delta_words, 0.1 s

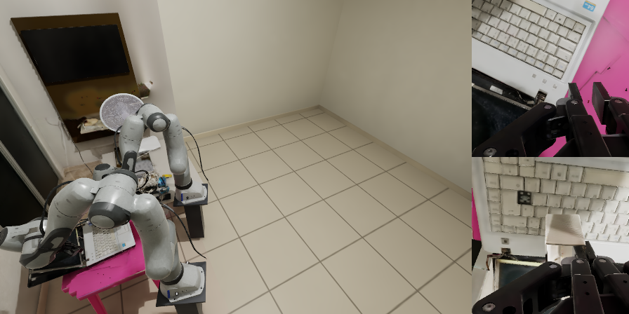R -796 1101 843, -29 93 -22, 61 0 -79, 3. L -765 1045 606, 25 89 38, 84 0 -54, 17. Camera 1240, 0 62 79, 100 0 0

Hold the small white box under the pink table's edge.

R right 6 up 1 near 15 ccw 1 close 3 L right 0 open 1
